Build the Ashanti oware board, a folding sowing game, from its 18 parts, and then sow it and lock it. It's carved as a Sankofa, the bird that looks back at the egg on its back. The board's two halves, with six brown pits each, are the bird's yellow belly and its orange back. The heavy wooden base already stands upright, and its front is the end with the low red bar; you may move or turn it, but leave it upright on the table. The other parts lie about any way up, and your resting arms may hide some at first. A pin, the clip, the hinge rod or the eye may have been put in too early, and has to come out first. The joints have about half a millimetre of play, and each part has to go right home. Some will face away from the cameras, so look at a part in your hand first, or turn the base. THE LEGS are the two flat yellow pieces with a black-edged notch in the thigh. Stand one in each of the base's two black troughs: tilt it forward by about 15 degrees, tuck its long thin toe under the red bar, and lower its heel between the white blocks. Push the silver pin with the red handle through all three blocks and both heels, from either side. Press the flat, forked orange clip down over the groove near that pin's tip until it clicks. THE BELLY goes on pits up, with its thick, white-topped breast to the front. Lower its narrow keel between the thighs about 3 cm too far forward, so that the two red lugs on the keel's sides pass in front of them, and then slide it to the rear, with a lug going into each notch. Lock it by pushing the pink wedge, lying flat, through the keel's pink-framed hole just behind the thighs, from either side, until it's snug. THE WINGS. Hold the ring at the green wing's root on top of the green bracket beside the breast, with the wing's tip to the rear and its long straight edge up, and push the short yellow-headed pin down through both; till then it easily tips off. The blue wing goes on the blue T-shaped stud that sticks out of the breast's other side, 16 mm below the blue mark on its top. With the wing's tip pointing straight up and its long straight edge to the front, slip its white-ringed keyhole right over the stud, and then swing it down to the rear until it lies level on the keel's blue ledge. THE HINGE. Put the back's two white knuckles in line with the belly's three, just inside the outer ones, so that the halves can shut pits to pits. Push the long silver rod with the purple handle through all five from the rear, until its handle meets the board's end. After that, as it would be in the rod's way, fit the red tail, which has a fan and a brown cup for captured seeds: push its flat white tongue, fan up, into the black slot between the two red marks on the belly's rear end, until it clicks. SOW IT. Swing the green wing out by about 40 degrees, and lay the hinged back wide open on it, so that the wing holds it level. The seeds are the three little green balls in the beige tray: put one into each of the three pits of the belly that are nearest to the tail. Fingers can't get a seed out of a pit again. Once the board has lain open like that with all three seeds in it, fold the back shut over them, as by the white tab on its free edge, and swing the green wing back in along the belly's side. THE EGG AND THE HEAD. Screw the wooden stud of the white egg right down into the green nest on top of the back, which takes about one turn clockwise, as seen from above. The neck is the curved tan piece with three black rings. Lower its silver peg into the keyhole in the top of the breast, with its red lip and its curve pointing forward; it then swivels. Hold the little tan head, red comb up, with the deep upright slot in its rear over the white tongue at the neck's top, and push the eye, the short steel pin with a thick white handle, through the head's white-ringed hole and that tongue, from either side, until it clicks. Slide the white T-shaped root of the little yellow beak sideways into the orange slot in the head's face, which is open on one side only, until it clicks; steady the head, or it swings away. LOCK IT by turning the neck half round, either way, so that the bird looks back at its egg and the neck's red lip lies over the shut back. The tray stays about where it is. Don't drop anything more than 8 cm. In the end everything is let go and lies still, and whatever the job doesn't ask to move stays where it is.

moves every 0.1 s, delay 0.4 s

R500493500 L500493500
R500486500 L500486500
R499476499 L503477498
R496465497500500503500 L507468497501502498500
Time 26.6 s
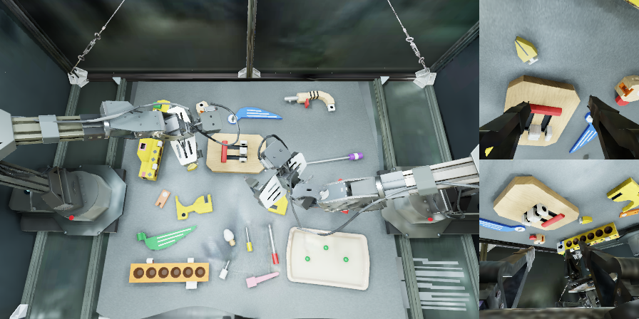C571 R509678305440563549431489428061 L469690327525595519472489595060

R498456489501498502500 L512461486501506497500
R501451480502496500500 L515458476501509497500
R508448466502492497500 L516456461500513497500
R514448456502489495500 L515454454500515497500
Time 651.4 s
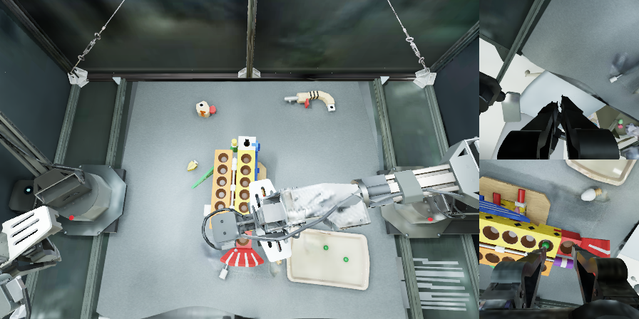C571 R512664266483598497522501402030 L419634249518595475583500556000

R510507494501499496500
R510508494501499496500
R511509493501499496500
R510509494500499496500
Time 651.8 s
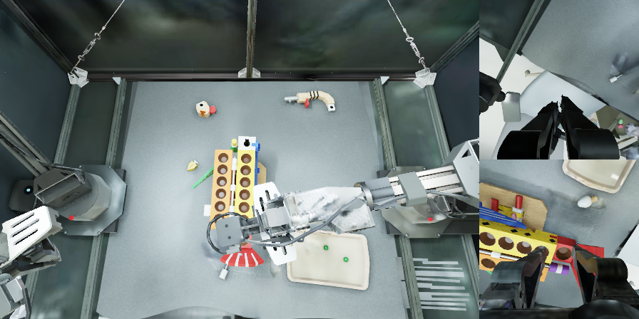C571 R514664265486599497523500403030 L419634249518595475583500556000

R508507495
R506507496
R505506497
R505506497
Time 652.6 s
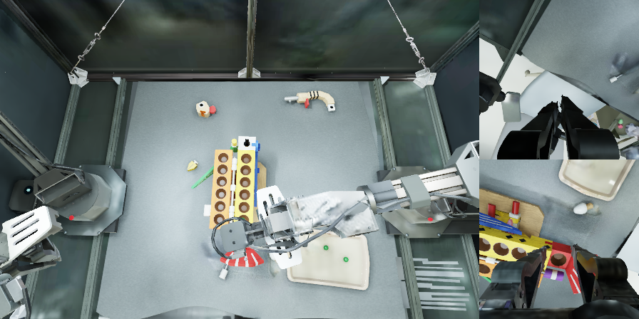C571 R517666264489599497524500403030 L419634249518595475583500556000

R501502500
hold
hold
hold
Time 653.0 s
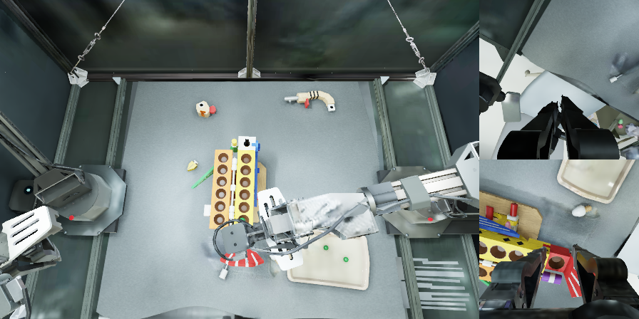C571 R518666263490599497525500403030 L419634249518595475583500556000

hold
R505503497501500499500
R509505495501499497500
R517507492502497495500
R524508490502496494500
R531511489502496493500
R535513489502495492500
R527510492502496494500
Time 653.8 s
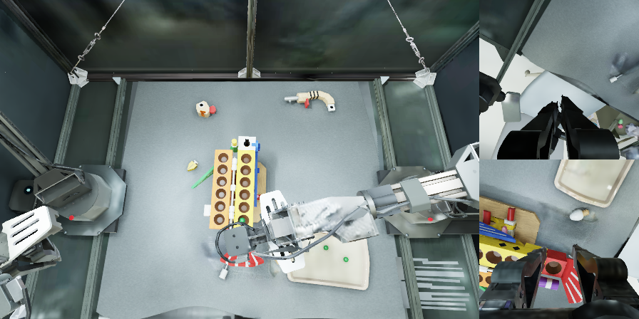C571 R522669261495600498526500403030 L419634249518595475583500556000

R527512494502496493500
R531516495503496492500
R534519494503495492500
R534522495503495492500
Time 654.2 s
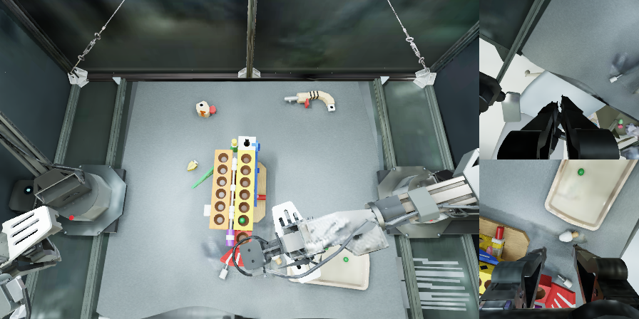C571 R532673258503600500531499405030 L419634249518595475583500556000

R533524496503495493500
R530524498503496494500
R528527499503497494500
R526529500503497495500
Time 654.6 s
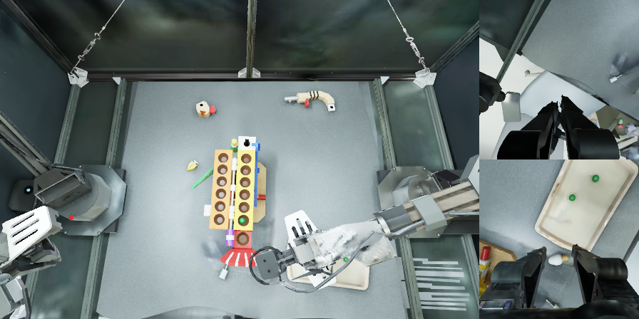C571 R543680255513599504536499407030 L419634249518595475583500556000

R519523501502498496500
R516525503501498497500
R514528504501498497500
R510523503501499498500
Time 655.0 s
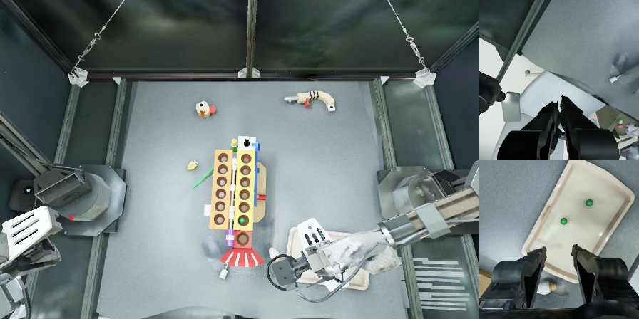C571 R553689254520598508540499408030 L419634249518595475583500556000

R508521503
R506521503
R505518503
R504516502
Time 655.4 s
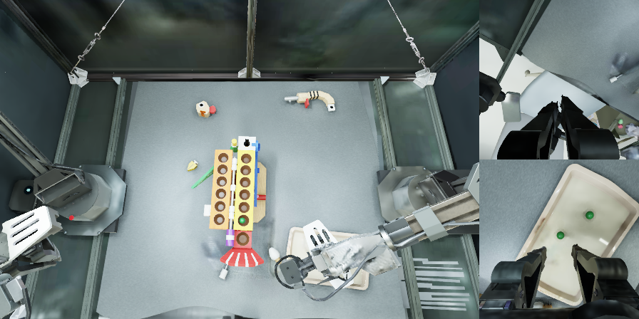C571 R558697255522597509541499409030 L419634249518595475583500556000

R504515502
R504515503
R503513502
R504512503
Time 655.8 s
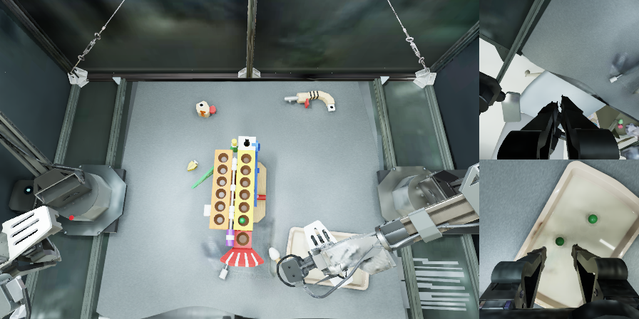C571 R559701255521597509541499409030 L419634249518595475583500556000

R504511502
R504510503
R504511503
R504510502
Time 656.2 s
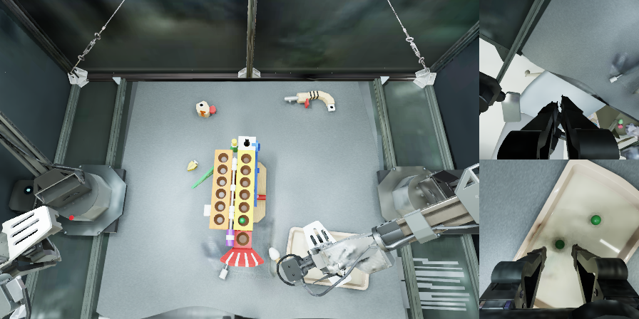C571 R559705256521597509541499409030 L419634249518595475583500556000

R503508502
R502505502
R503504502
R503504502
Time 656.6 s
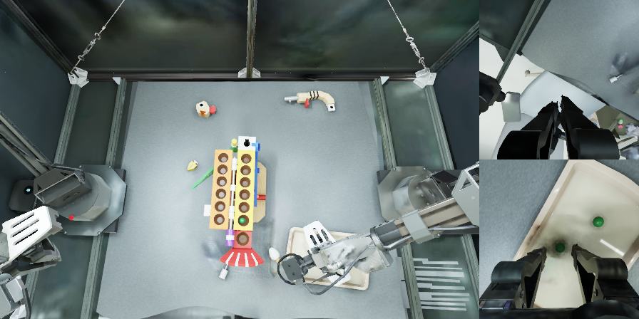C571 R560707256521597509541499409030 L419634249518595475583500556000

R503504502
R502503502
R501502501
hold
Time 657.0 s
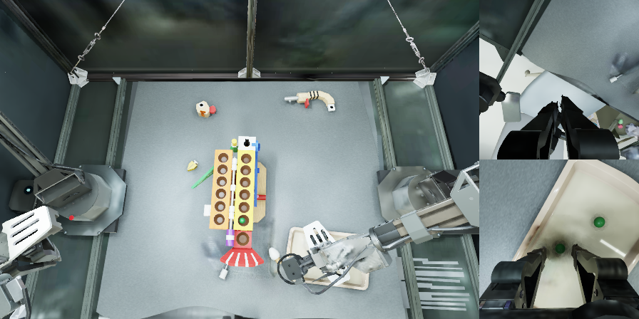C571 R560708256522597509541499409030 L419634249518595475583500556000

hold
hold
hold
R500500500500500499470
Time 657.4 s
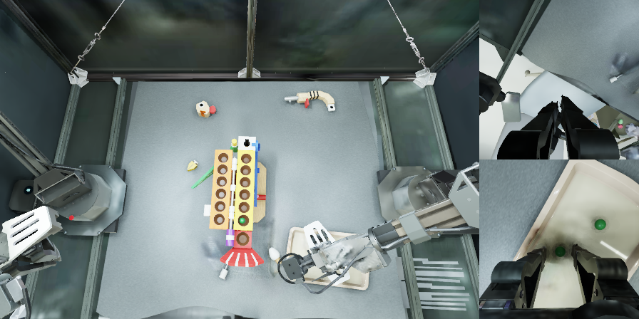C571 R560709256523597510541499409030 L419634249518595475583500556000

R500499500500500499470
R499500500500500500483
R499499500500499500489
R499500500500500500489
R499499499500500500489
R498495500
